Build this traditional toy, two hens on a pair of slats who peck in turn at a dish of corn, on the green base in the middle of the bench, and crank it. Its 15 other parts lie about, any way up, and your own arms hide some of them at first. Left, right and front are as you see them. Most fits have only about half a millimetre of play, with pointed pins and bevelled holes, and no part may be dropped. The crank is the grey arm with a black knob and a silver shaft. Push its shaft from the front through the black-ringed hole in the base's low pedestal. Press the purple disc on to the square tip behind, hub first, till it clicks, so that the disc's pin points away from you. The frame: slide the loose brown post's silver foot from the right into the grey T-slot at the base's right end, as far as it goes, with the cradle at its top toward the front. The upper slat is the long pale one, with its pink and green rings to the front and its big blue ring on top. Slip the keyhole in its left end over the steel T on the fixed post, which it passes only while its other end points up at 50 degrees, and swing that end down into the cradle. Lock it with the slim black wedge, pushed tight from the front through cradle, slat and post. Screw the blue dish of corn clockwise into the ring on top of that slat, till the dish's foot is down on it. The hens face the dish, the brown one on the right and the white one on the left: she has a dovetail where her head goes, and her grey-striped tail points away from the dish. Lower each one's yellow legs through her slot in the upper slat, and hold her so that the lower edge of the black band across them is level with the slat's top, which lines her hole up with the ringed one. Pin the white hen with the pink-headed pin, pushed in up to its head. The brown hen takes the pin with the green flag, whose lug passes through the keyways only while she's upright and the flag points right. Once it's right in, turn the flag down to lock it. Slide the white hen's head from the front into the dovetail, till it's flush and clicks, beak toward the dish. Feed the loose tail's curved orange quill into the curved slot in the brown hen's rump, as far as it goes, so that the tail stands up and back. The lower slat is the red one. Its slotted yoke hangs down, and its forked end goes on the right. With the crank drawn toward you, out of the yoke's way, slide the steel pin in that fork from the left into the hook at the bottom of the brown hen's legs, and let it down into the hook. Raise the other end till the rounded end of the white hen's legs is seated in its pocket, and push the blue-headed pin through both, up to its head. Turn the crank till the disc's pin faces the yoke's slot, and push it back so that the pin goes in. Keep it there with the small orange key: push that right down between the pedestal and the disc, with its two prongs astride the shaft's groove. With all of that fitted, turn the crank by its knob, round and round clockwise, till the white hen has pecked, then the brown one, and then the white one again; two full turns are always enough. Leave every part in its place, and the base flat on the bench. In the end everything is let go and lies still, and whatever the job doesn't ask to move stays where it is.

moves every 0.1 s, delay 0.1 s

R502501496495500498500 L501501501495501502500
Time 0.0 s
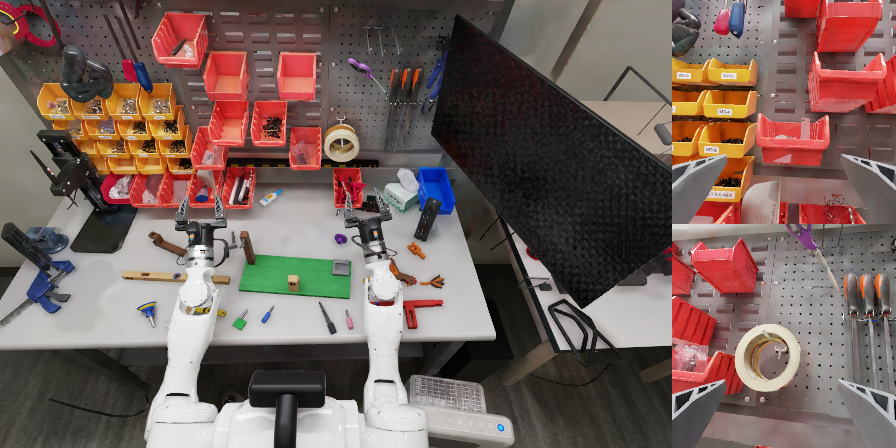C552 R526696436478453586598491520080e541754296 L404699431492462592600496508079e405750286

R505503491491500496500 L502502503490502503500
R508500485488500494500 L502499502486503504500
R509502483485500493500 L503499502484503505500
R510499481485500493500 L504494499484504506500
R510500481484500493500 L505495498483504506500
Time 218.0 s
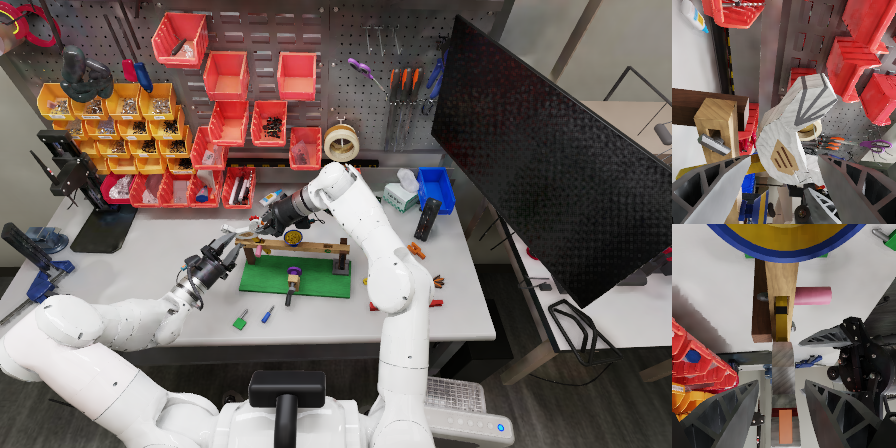C552 R449701402422563501496496400033e538655330 L436710397553493584485401500047e388645299

R533485506500505498516
R536492512500510496516
R529497509499509497509
R528501509499510497500
R531504512499513495500
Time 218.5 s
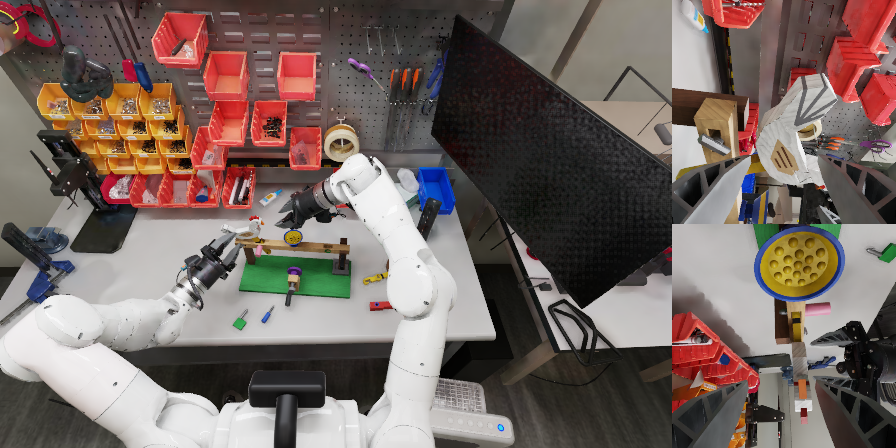C552 R464695406425566509484496401048e547649325 L436710397553493584485401500047e388645299

R529502511499512496500
R528502510499511497500
R532505511499513496500
R531504510499513496500
R530504508499512497500e519497490
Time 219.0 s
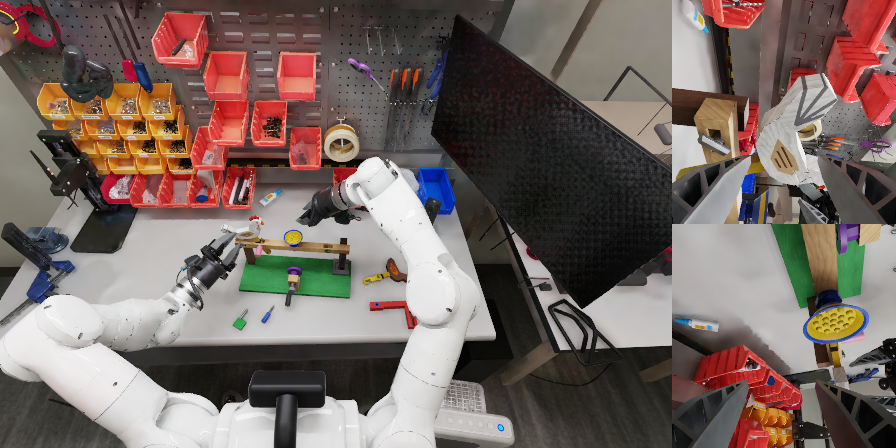C552 R480697412435572524462497408048e555645319 L436710397553493584485401500047e388645299

R532506509500512497500e520499490
R534507509500512496500
R534509507499512495500
R534510506499512496500
R534511506499512497500
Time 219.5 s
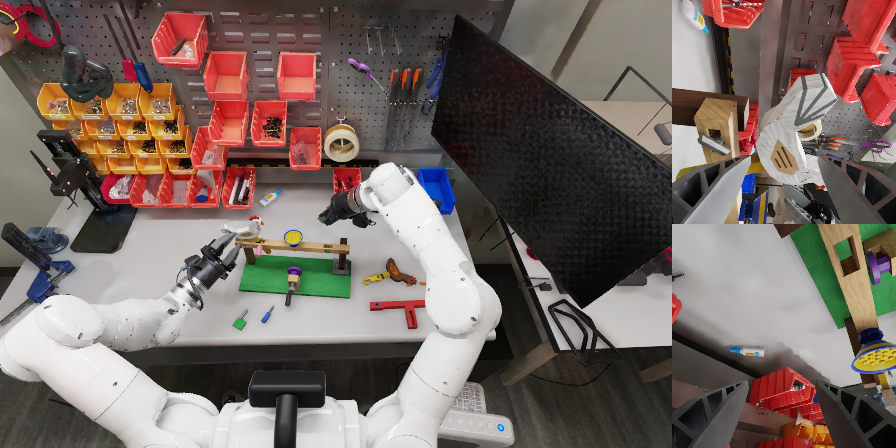C552 R497701417447576537443501418048e562643314 L436710397553493584485401500047e388645299

R522508503499507498500
R521510502499507498500
R527514502498510497500
R533517502497512497500
R522512501498508498500
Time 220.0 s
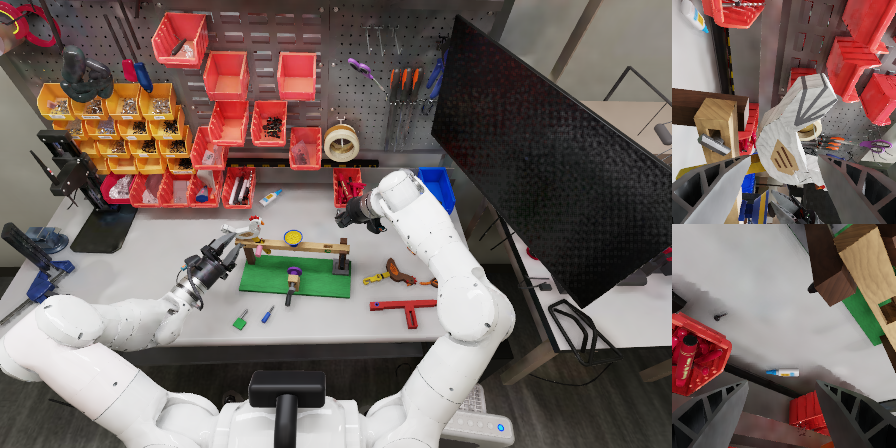C552 R511707419459580544429503429048e567643311 L436710397553493584485401500047e388645299

R521514499498507499500
R526519499497509498500
R531523498496511498500
R520515498497508499500
R519517496496507499500
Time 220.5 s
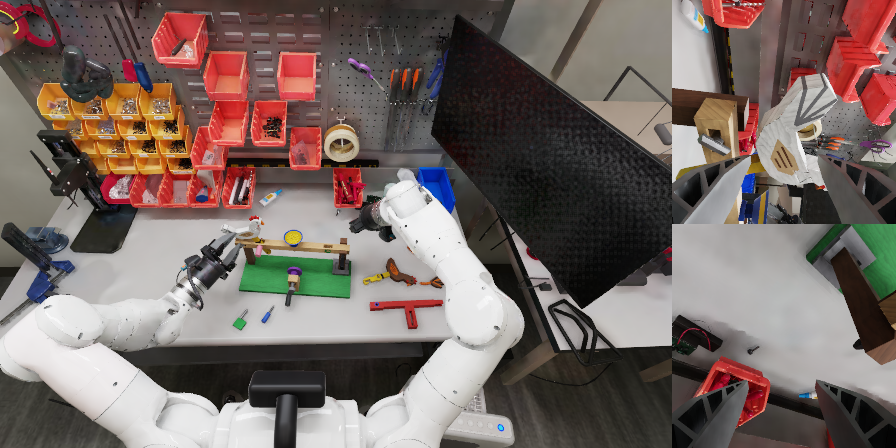C552 R524715420470583547420504441048e570643309 L436710397553493584485401500047e388645299

R522522496495509498500
R527528495494510498500e498499501
R517521495496507499500e496497501
R518520495496507498500
R520523493495508499500
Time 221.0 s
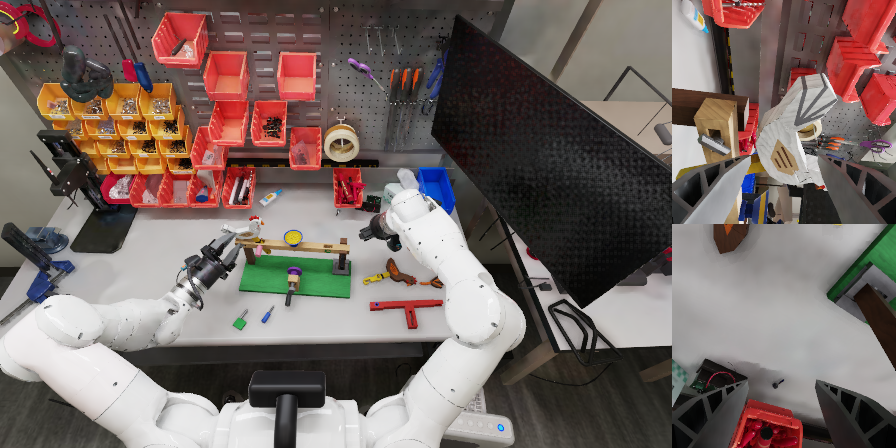C552 R535725418479587544412503452048e570643309 L436710397553493584485401500047e388645299

R524529491493510499500
R517523493494507499500e494500504
R516522492494507499500e492499505
R519524491494508499500
R522529488492509498500
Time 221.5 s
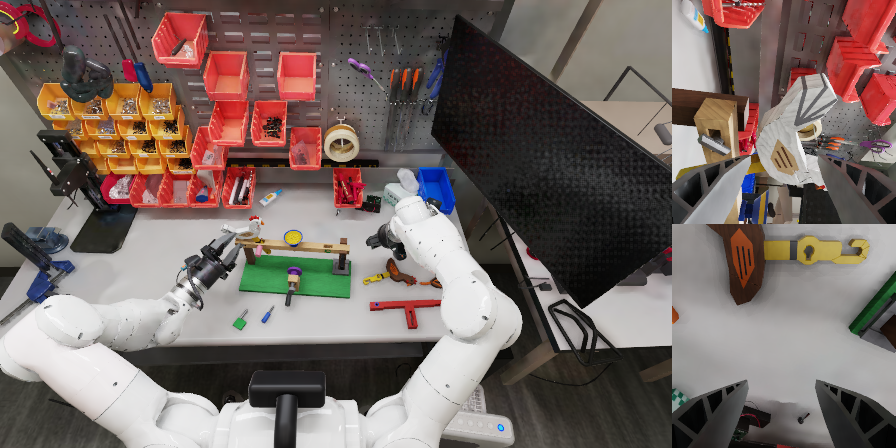C552 R545736415487591538407502465048e568644311 L436710397553493584485401500047e388645299

R515522491494507499500
R512518493495506499500
R512516493495505500500e490499506
R511516493495505500500e489498506
R510512495497504499500
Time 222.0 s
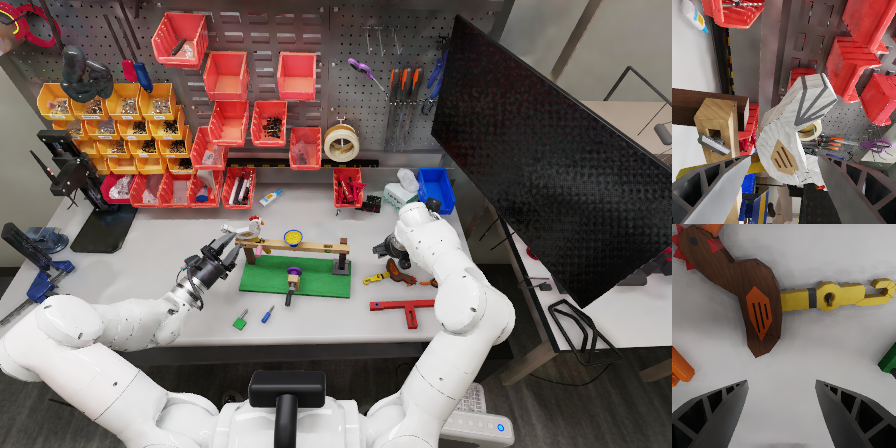C552 R552746410493595530403500475048e567646314 L436710397553493584485401500047e388645299

R507510495497503499500
R505509496498503500500
R504508497498503500500
R504507497498502500500e490498504
R504507497498502500500e488497505
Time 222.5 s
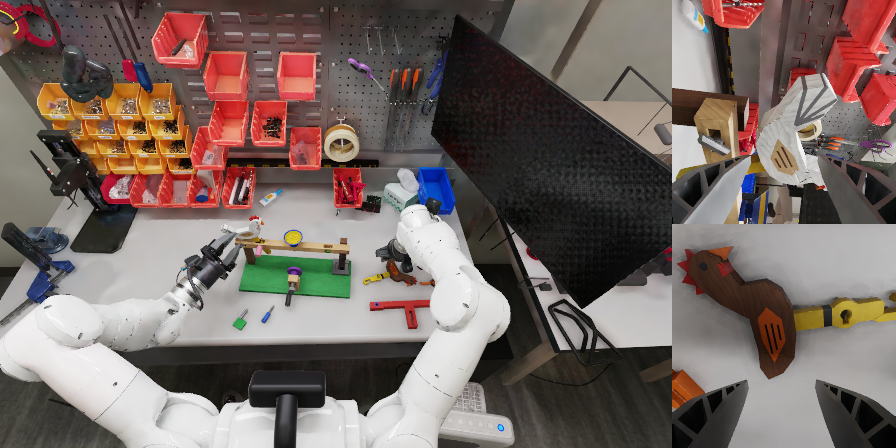C552 R555750408495596527402501479048e565646315 L436710397553493584485401500047e388645299

R506507497498503500500
R504505498
R501503499
hold
hold
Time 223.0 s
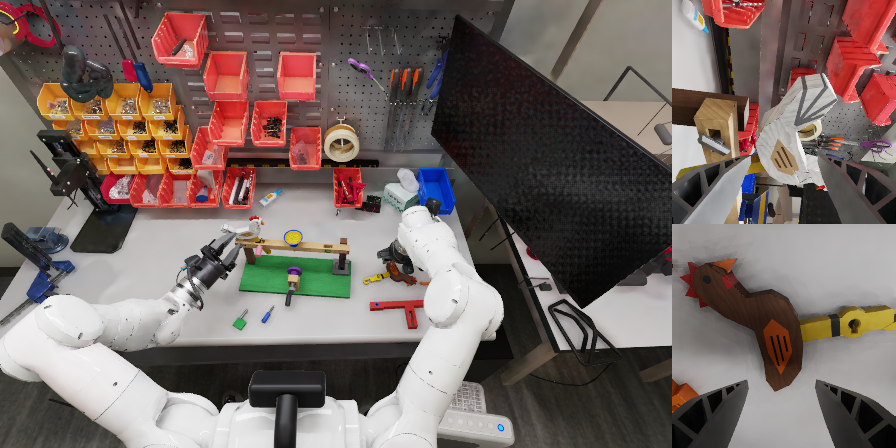C552 R557752408496597525402500482048e562646317 L436710397553493584485401500047e388645299

hold
hold
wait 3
R500508499
R499515499
R499517499
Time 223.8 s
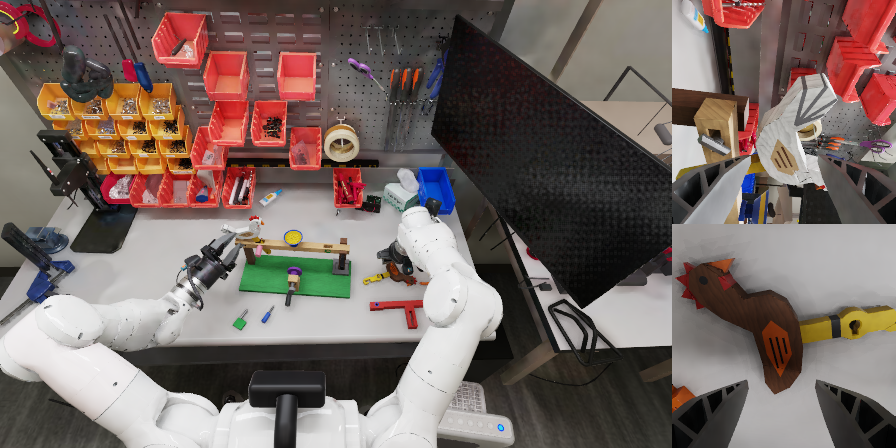C552 R557754408496597525402500482048e562646317 L436710397553493584485401500047e388645299

R500512499
R500509500
R500509500e493502505
R500509500e493501505
R500508500
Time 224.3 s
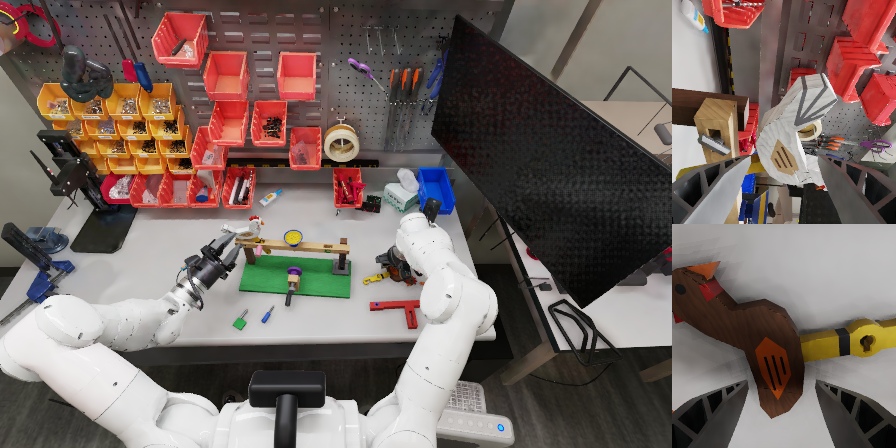C552 R557759407496597525402500482048e561648319 L436710397553493584485401500047e388645299

R500508500
R500507501
R500504501500500500460
R500501501500500500460
R499499501500500500465
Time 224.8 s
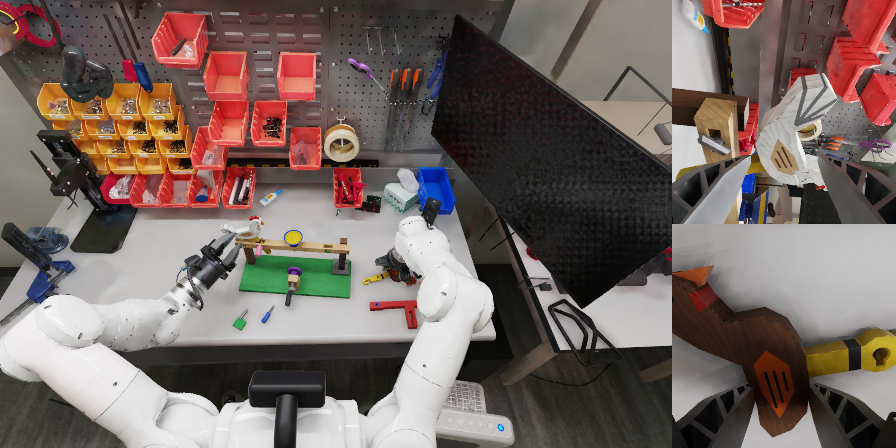C552 R557763407496597524402500482034e560649321 L436710397553493584485401500047e388645299

R499499501500500500467
R499499501500500500467
R499500501500500500467
hold
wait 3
R500486499500499501490 L499498492499503499481
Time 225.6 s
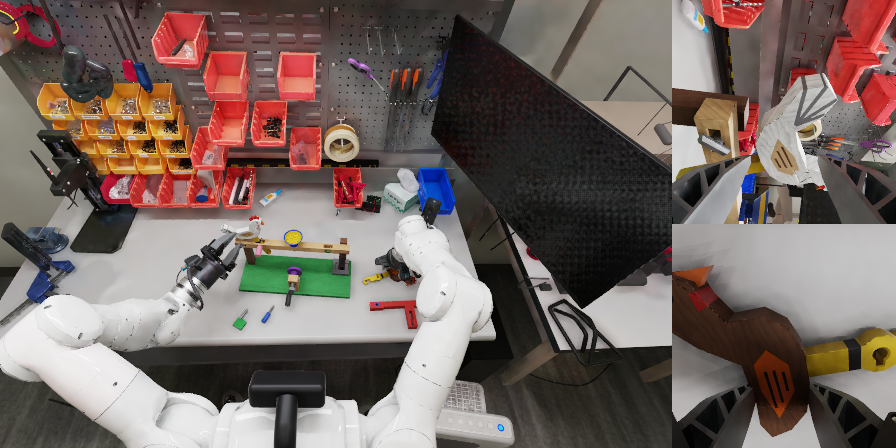C552 R556762408496597524402500482034e561649320 L436710397553493584485401500047e388645299

R499473497 L498497484498505498481
R497467491502498505490 L502493485496507497489
R493470482502497509490 L509491489494509496500
R495475480501498509490 L511490492495509497500
R492477479501497511490 L510489492496509497500
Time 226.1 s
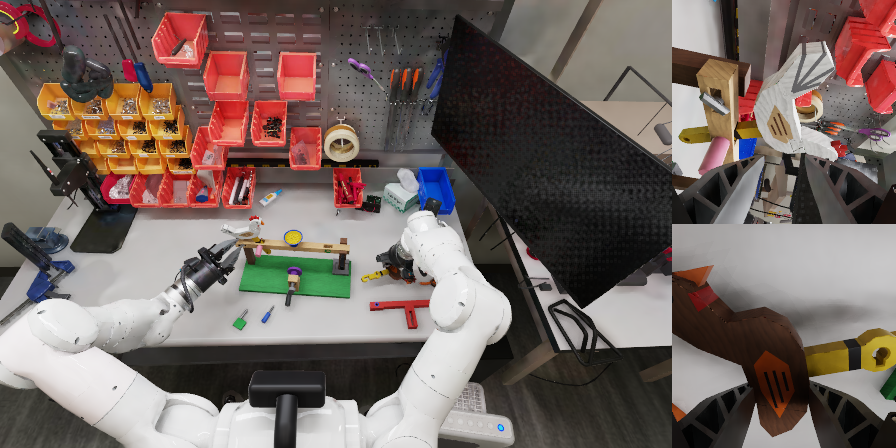C552 R553750403485596525403490480034e565643312 L439707391563495578480402510029e389642296

R490478475502496513490 L512489490495510497500
R492481476502497511490e516491473 L511490492495509498500
R489479478502497511490e512492476 L511489492495509497500
R488478477501496512490 L512489490494511496500
R490480480501497512490 L512490491495510497500
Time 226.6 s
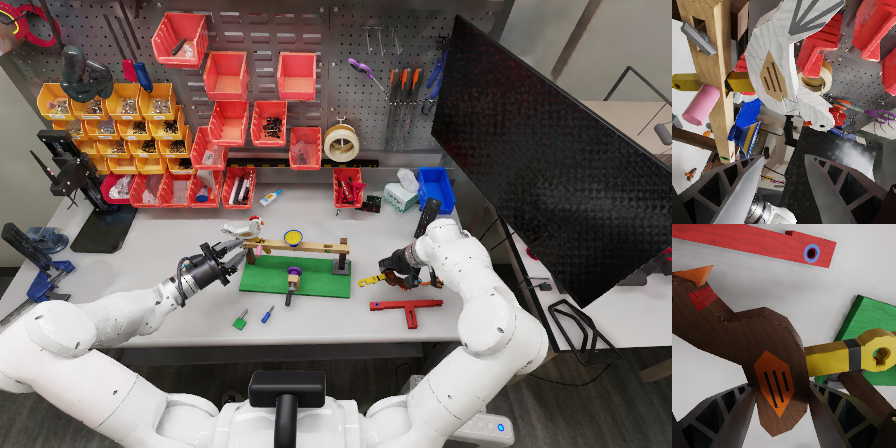C552 R546739391463589525408470474034e574639300 L445702386575498566476406523029e391639293

R488479482501497512490 L512488492496509497500
R484477482502496513490 L514488490495511496500e489505491
R485479485502497511490e507498485 L512489492496510497500e485508489
R483479488501497511490e503498489 L511485493496509496500
R479476490501497512490 L513486491495510496500
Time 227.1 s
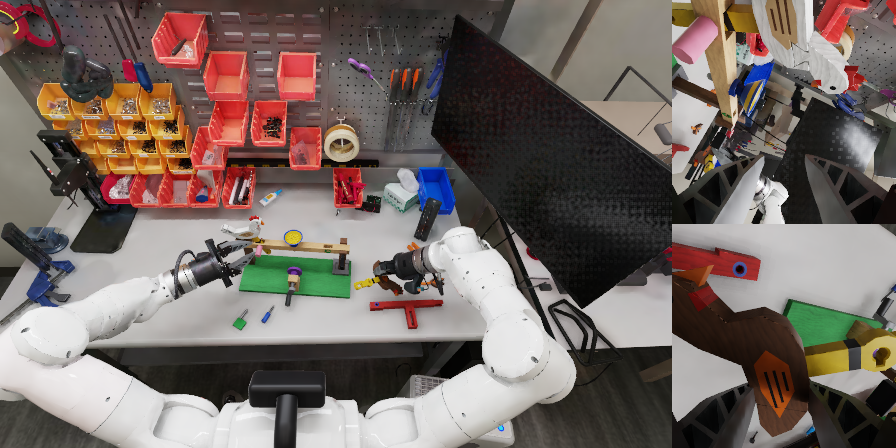C552 R538728383443578525419451468034e581640290 L452697381586498551476410537029e387641290

R480477491501497512490 L512489492496509497500e459537475
R478476493502497512490 L511485492497509495500e451553471
R476474495502497513490 L513480492496510494500e462554480
R474473496502496513490e500500500 L513480491496511494500e475544492
R474474497501496513490e499500502 L513482491496511495500
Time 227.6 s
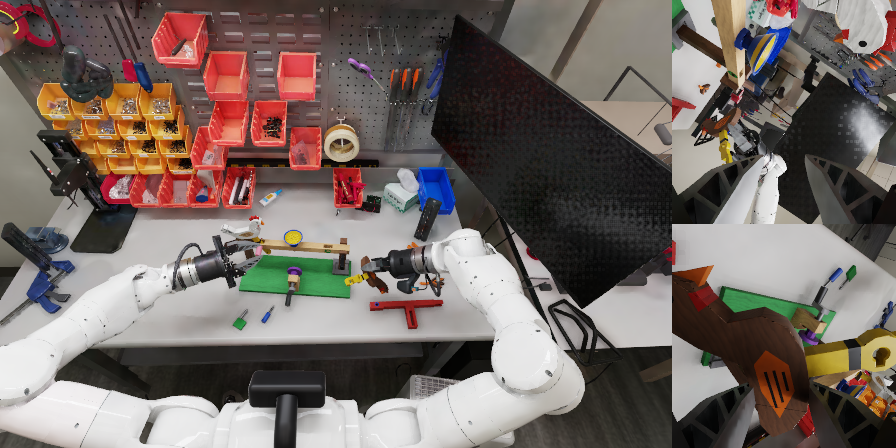C552 R527716379426563523433436462034e584642287 L458693376593498536478416550029e373657283

R475476498501497512490 L512486491496510495500
R476476498501497512490 L512488492495509496500e494521508
R474475497501497513490 L512489491494510495500
R473475497502497514490 L513487490495511495500
R475478497502497513490 L512491492495510496500
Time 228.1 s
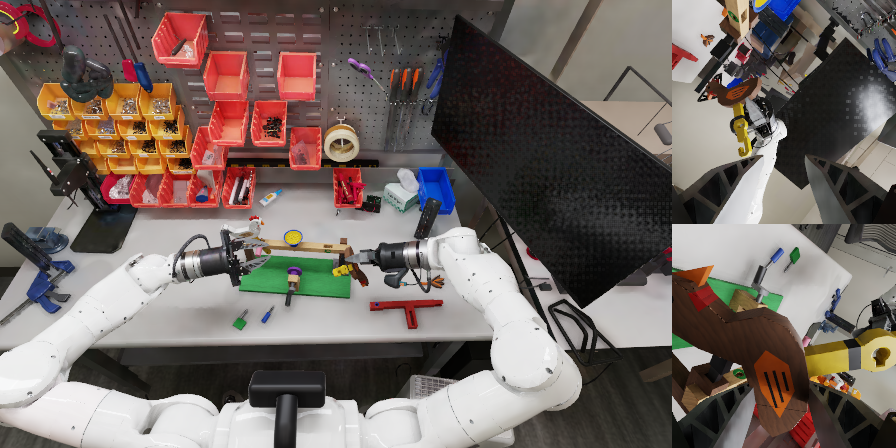C552 R514703378413545519451424458034e585643289 L465686371598492518482424562029e370668286

R475479497501496513490 L512490491495510496500
R473477497501496515490 L513489490494511496500
R478481498501497512490 L512490492495509497500
R477483497501496513490 L518493494496507498500
R472480497502496516490 L524492495497506498500e504505514
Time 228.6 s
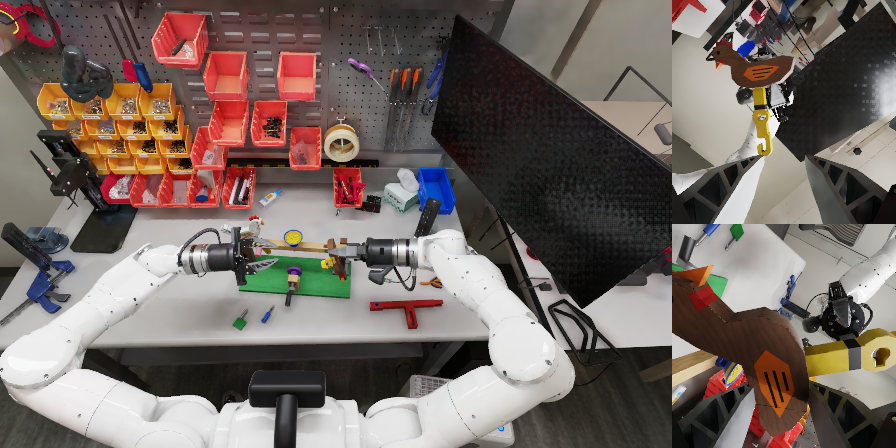C552 R501692377404523515473416453034e586647293 L471681366599486502489431571029e372669294

R479486497501497512490 L520495495498504498500e501510509
R481488497500497511490 L508497497
R480487498501497512490
R480490497501497511490
R488494498500498506490 Le496512498
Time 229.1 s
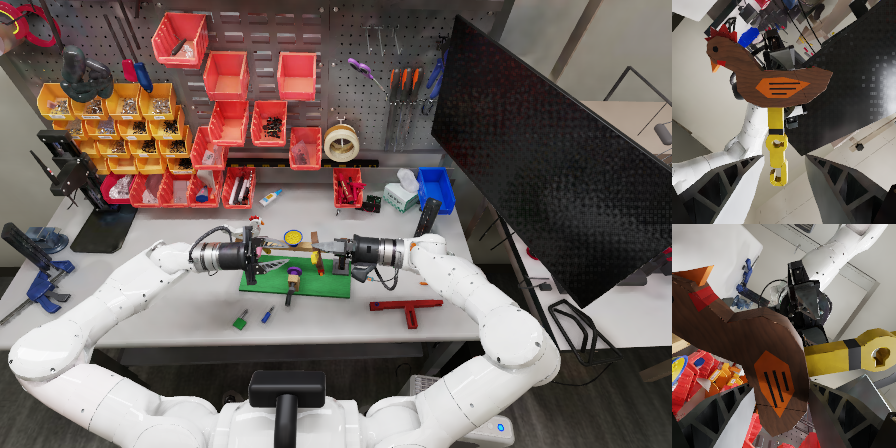C552 R490684376400501510494413450034e585651300 L477679365599484498491433574029e373671297

R490495499500498505490 Le495515498
R490494499501498507490
R490496499501498506490e500509509
R492496499500499505490
R494495500500499504490
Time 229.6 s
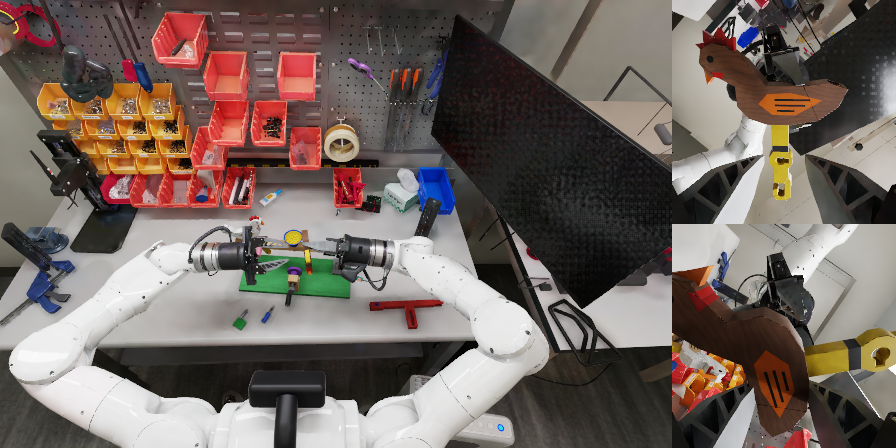C552 R485681375401491506505414450034e584654304 L477679365599484498490433574029e372674297

R494496500500499504490 Le497512498
R493496500501499504490 Le497513498
R493496499501499504490
R496498499
hold
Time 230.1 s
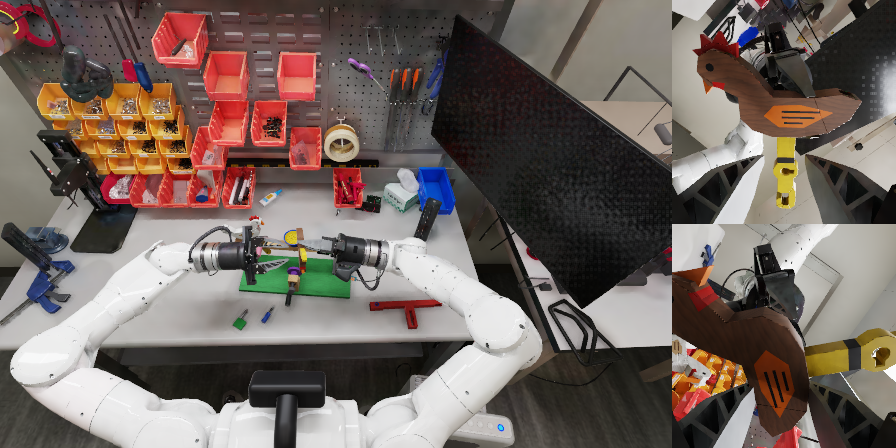C552 R482680375401484504511415449034e583656307 L477679365599484498490433574029e371677297

hold
hold
hold
hold
hold
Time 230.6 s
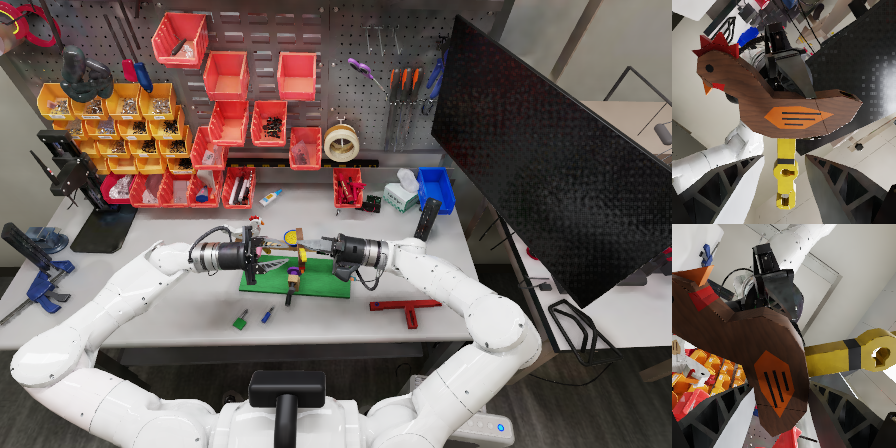C552 R482679375401484504512415449034e583656307 L477679365599484498490433574029e371677297

hold
L508499500
L514497501501499500500
L514496499
L511496499
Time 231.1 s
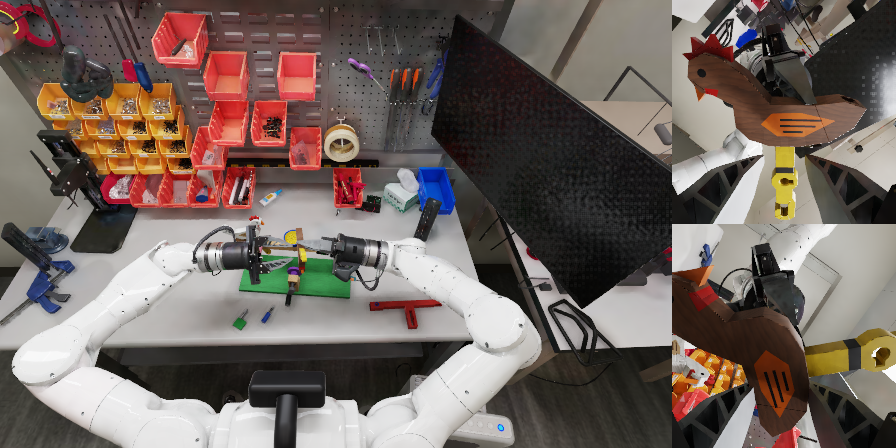C552 R481679375401484504512415449034e583656307 L480679365599484499490433573029e371677297

L511497499
L511497499e501506504
L507498499e500508502
L505497499
L506498500
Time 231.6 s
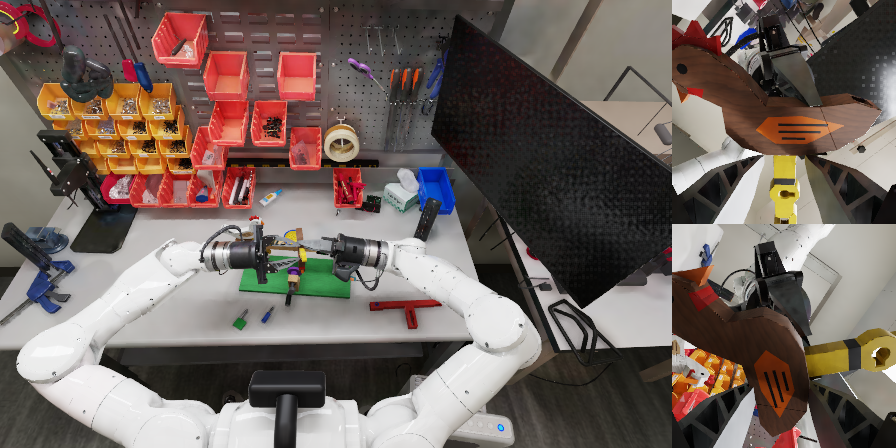C552 R481679375401484504512415449034e583656307 L484678365599485499490432573029e372678299

L508498499
L508499499
L505499499500500500472
L503499499500500500472e500504501
L501499499500500500485
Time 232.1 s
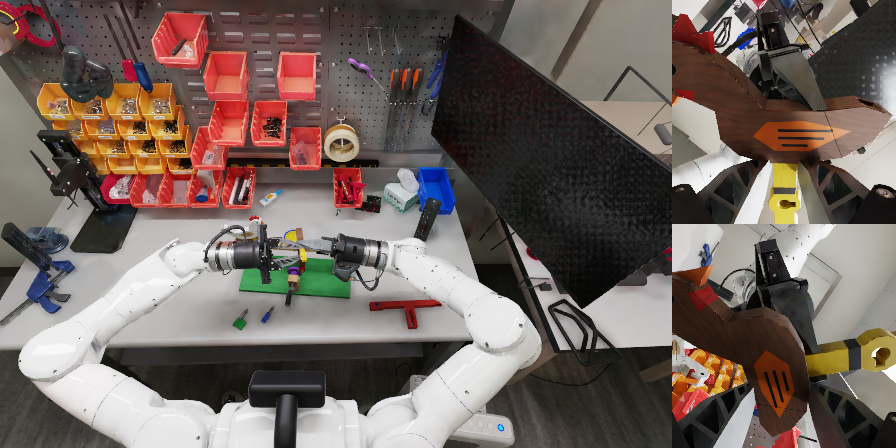C552 R482679375401484504512415449034e583656307 L487677365599485500490432573016e372678300

L501499499500501500485
L501499499500501500485
hold
hold
hold
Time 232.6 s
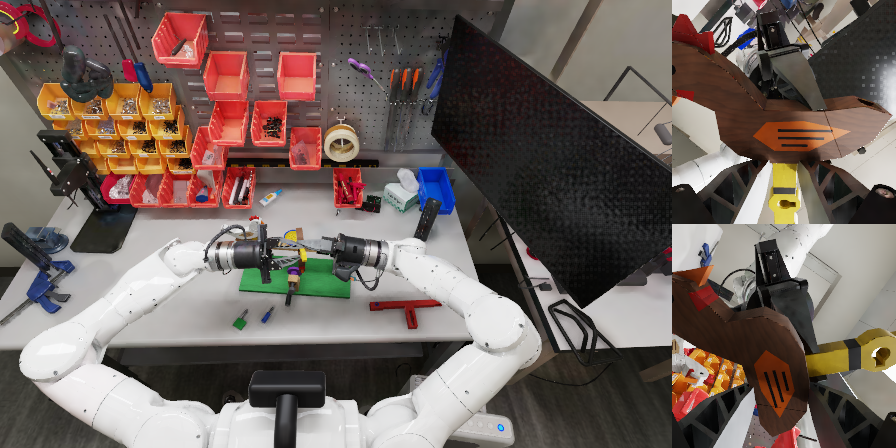C552 R482679375401483504512415449034e583656307 L487677365599485499490432573016e372679300

hold
R500500500500500500514
R500500500500500500512
R500501500500500500510
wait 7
R513502499
R526504499
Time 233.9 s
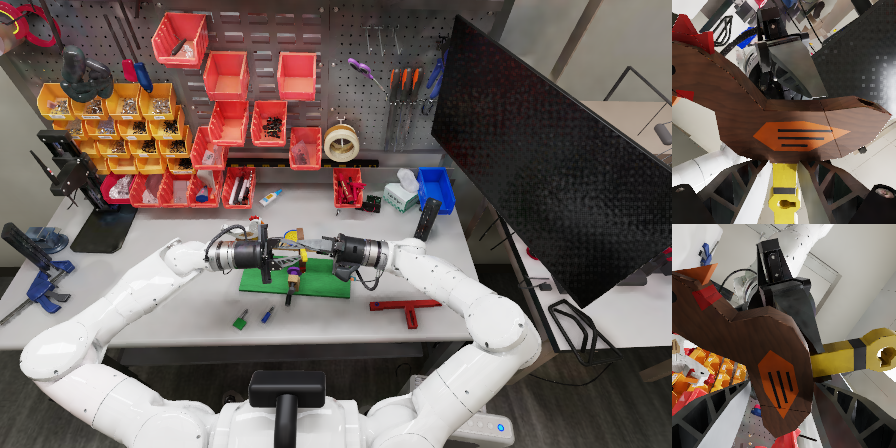C552 R482679375402483504512415449044e584656307 L487677365599485499490432573016e372679300

R536506501
R537505500e520517486
R527504501e518518488
R528502502 L501503500501501503490
R532502500 L502506499501502506490e500504502
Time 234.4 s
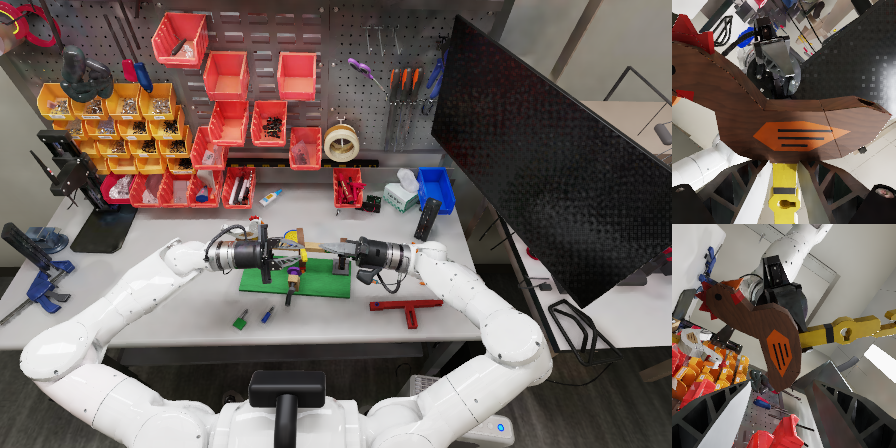C552 R497682374402483504512415449044e591662302 L487678365599485499491432573016e372679300

R538504502 L504506498502502507490e501503503
R525502501e512516490 L503503498501501504490
R525502501e513519490 L504506498501502506490
R532501500 L506509496502504510490
R538503502 L506509497502504511490
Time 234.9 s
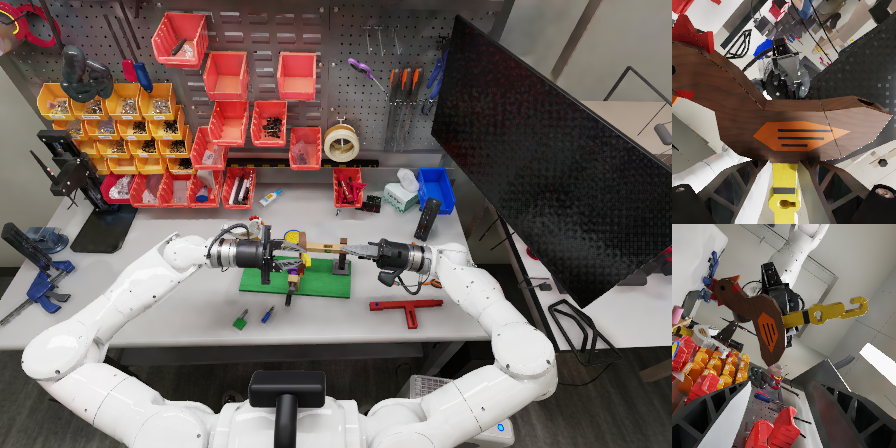C552 R512683374401483504513415449044e596668298 L488681364600497495502431572016e373679301

R525504502 L504505499502502507490
R510503502e506513495 L505510497502503510490
R502502500e506513495 L507517495503506516490
L509519495504507518490
L509520496504506518490
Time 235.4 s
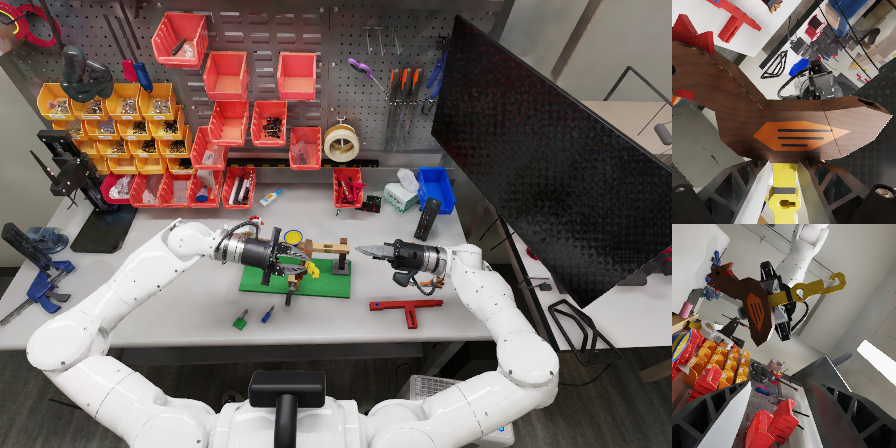C552 R520683374402483504512415449044e598673295 L491689362597519487523431569016e377674305

L508522495503506518490
L508524495503506518490
Re503508498 L508526496503506518490
Re503509497 L508528496503506518490
L507529496503506518490
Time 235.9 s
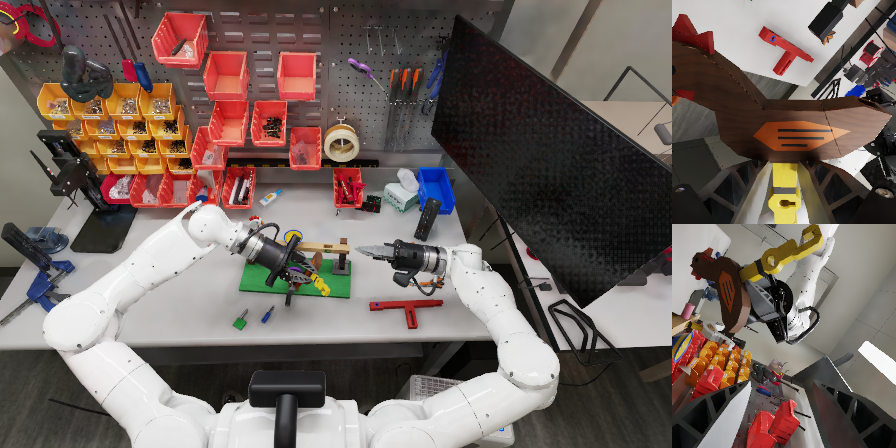C552 R520684374401483504512415449044e599674295 L495701359584550479551439561016e385667313

L507530495503506518490
L507530495503506518490
L507531495503506518490
L506533496503506518490
L506534496503506518490
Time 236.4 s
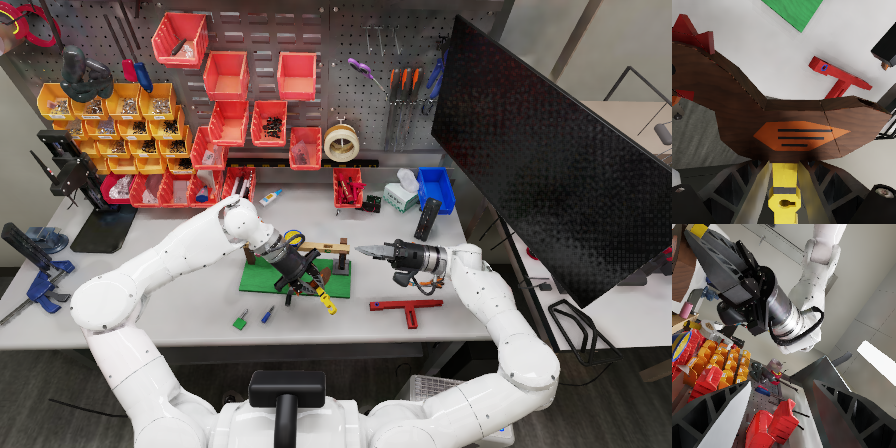C552 R520683374402483504512415449044e599675295 L498717357562574474574456551016e397660321

L506536496503506518490e537483512
Re502507498 L506536496503506518490e540483511
Re502508498 L502524499503504512490
L502524499502503511490
L503531499503504514490
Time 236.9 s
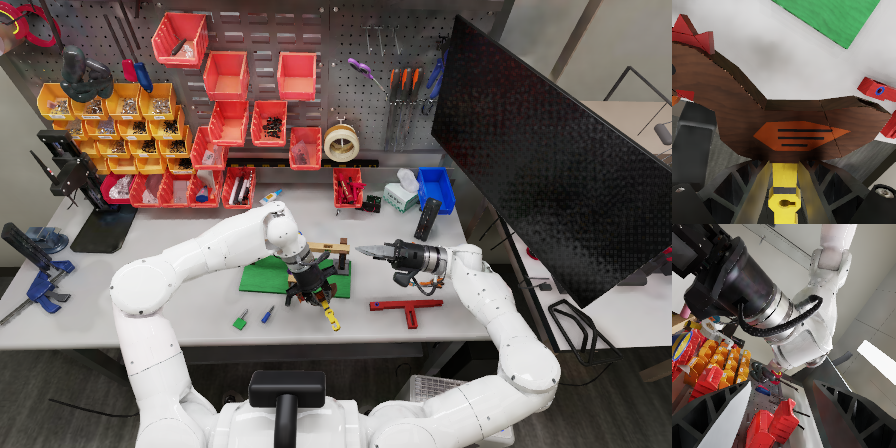C552 R520684374402483505512415449044e600677294 L501732355537589474587476542016e413654326

L504527496502504512490
L502526497501504511490
L501528499502503512490e535496504
L503528496501504511490e537495502
L500516500501502507490
